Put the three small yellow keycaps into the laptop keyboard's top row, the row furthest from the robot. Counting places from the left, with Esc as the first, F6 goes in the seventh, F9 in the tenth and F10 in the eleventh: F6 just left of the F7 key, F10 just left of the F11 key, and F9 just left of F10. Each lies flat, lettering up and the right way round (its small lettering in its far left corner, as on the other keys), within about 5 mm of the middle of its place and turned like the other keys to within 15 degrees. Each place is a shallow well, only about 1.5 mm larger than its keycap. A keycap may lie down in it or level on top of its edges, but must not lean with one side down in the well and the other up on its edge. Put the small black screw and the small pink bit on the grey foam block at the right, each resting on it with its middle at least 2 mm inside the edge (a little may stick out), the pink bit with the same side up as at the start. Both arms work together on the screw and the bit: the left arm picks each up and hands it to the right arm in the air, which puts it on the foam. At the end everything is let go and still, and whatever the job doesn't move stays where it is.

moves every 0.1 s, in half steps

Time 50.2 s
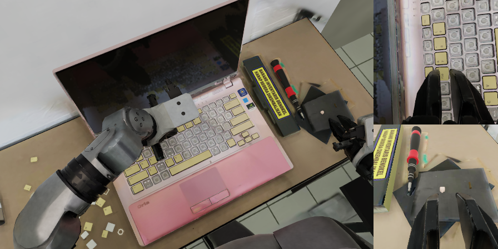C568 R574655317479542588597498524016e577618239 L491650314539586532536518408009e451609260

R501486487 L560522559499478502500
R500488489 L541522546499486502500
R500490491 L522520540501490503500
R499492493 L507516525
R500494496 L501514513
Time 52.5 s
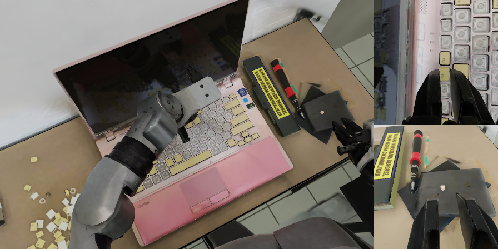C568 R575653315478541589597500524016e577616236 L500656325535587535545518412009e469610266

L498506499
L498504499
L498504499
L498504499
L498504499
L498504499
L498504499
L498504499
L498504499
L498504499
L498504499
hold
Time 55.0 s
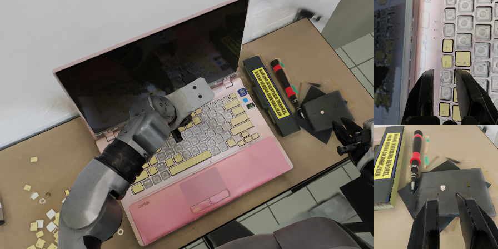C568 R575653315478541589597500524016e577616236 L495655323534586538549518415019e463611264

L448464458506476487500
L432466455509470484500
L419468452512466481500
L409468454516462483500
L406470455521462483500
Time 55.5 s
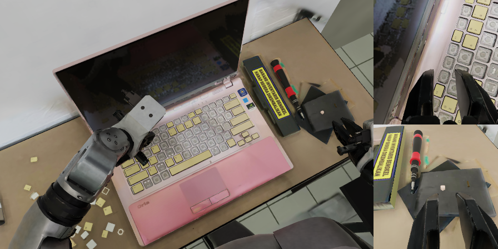C568 R575653315478541589597500524016e577616236 L475652312530581551572516432019e444618251

L396472459522458484500
L395472465527458483500
L394472467529458484500
L390476472531458483500
L385480474533456484500
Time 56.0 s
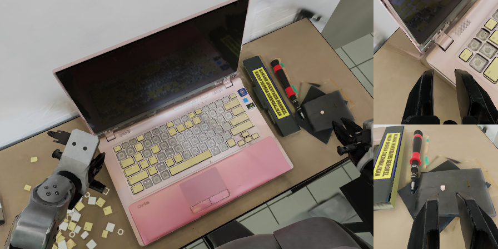C568 R575653315478541589597500524016e577616236 L452653301519571567590514460019e436625230

L388484482538456484500
L386488486539456484500
L380498491539454484500
L374504493537454485500
L387518499515458487500
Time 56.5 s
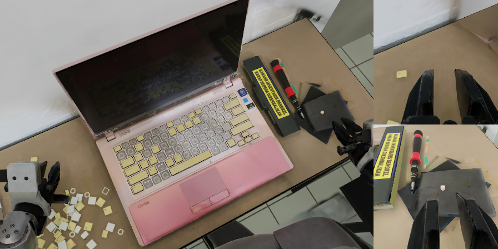C568 R575653315478541589597500524016e577616236 L425656296499551586600505498019e438631214

L398528504490462489500
L433528504474474491500
L465528500466484492500
L491524496473494493500
L498514495483498495500
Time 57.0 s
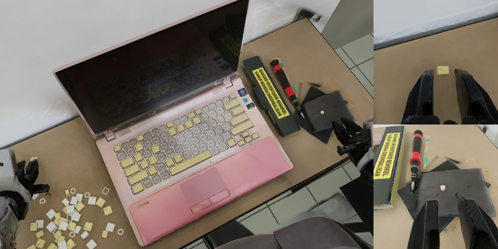C568 R575653315478541589597500524016e577616236 L414661298490564576599501512019e437629222

L501508494491498496500
hold
hold
L499496502
L499494502
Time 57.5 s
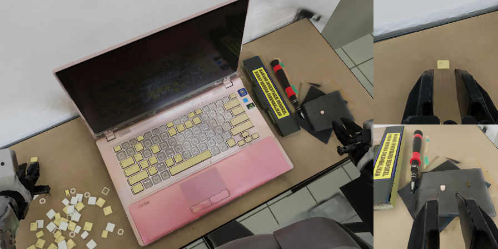C568 R575653315478541589597500524016e577616236 L414662297490566574599500513019e437628223

L499496502
L500496500
L500496500
L500496500
L499496502
hold
L498496499
hold
hold
L498496499
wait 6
L500502504
L499504506
L500510511
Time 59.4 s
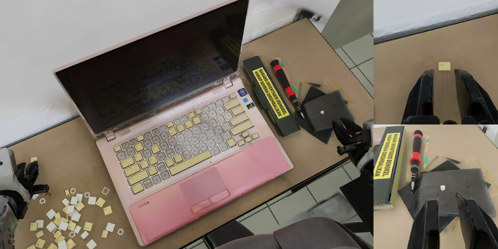C568 R575653315478541589597500524016e577616236 L414661297490566575599500514019e436628223

L500516515
L500518515
L499518513
L500512509
L501506507
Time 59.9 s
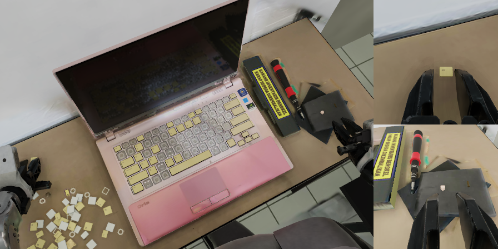C568 R575653315478541589597500524016e577616236 L413664300490566575599500514019e437629226

L503506503
L504504502
L504504502
L506504502
L504504502
L504504502
L506504502
L504504502
L504504502
L504504502
L504504502
L504504502
L504504502
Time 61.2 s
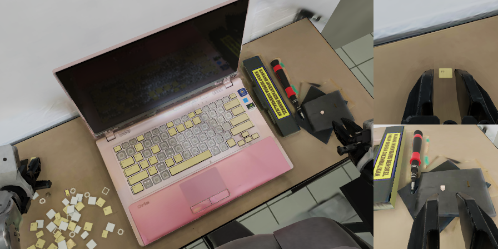C568 R575653315478541589597500524016e577616236 L413664300490565575599500513019e437629226

L502504501
L503504499
L503504499
L503504499
L503504499
L503504499
L503504499
L503504499
L503504499
L501504498
L501504498
L501504498
L501502498500500500490
L500502500500500500490
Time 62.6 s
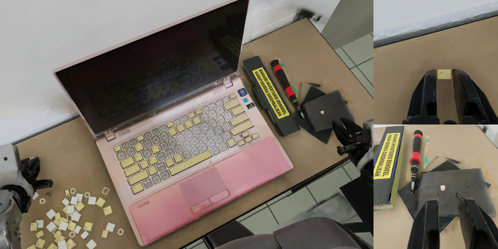C568 R575653315478541589597500524016e577616236 L413664300489565575599501513013e437629226

L503502499500500500495
L503502499
L503498499
L500494500
L500494500
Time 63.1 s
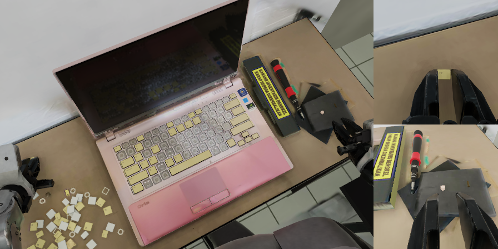C568 R575653315478541589597500524016e577616236 L414664300489565575599501513012e437629226

L500494500
L500494500
L498494499
L497494501
L497494501
L496494500
L497494501
L497494501
L497494501
L497494501
L496494500
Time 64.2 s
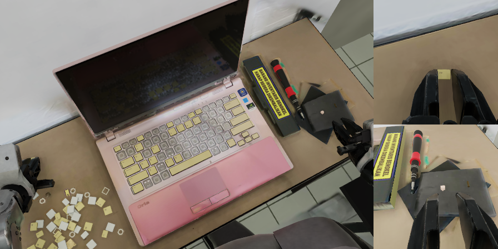C568 R575653315478541589597500524016e577616236 L414664300489566575599501513012e437629226

L496494500
L497496501
L497496501
L497496501
L497494501
L497494501
L497496501
L497496501
L497496501
L497494501
L496496500
L497496501
L497496501
L501488498500496500500
L506480496502494501500
L520476489502484501500
L531476485504476502500
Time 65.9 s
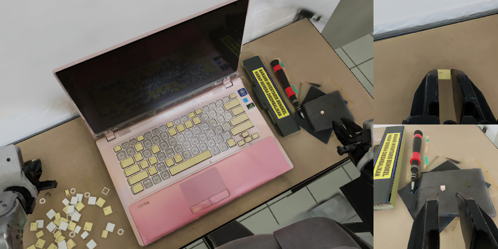C568 R575653315478541589597500524016e577616236 L415663299487567573598501517012e438630225

L545480482506470501500
L546480481506468501500
L546480479507466503500
L545484476505464504500
L546494474505464504500
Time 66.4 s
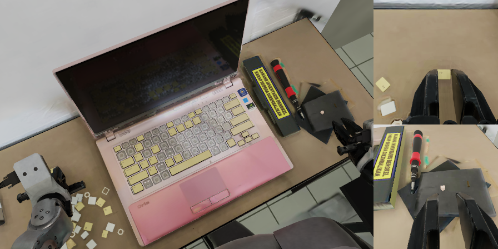C568 R575653315478541589597500524016e577616236 L427661293467565568590499544012e449641222

L542496474504464506500
L534504478502472505500
L531508485502478505500
L517508492502488505500
L513506501
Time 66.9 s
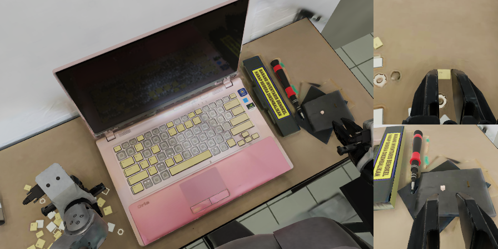C568 R575653315478541589597500524016e577616236 L434663288454564562580500559012e460646222

L506500502
L507500503
L508502501
L508502501
L508502501
L506502501
L506502501
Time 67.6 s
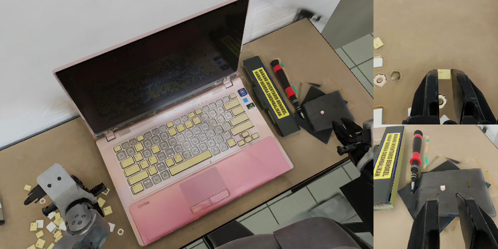C568 R575653315478541589597500524016e577616236 L434663288453563562580501560012e460646221

L506500502
L504500502
L504500502
L506500502
L504500502
L504500502
L504500502
L504500502
L504500502
L504500502
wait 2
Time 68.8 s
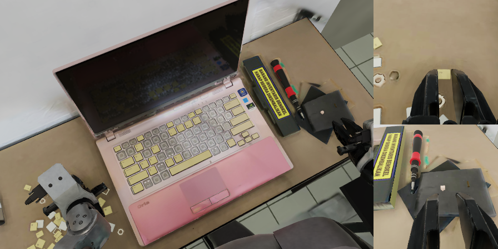C568 R575653315478541589597500524016e577616236 L434663288453563562580501560012e460646221

hold
L502500501501500498505
L502500501501500498505
hold
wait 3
L500490500498508499500
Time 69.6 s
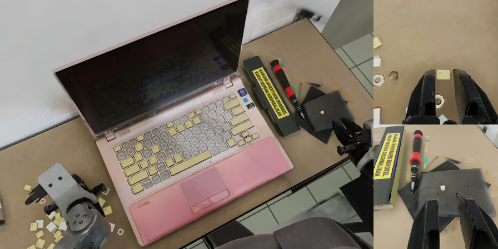C568 R575653315478541589597500524016e577616236 L434663288454563562580501559016e459646221

L499482502496514498500
L497478507493534497500
L493482510490548493500
L492490509485556494500
L496498509484558491500
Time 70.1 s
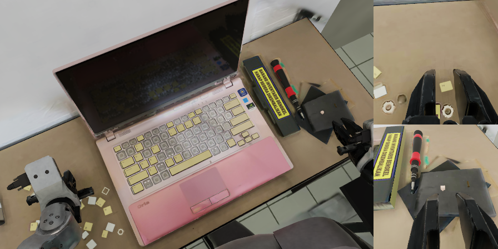C568 R575653315478541589597500524016e577616236 L432659291475568569595502533016e448639222

L497504507483554493500
L495506507485552494500
L492504509486550496500
L488502508487548499500
L489504506488550502500
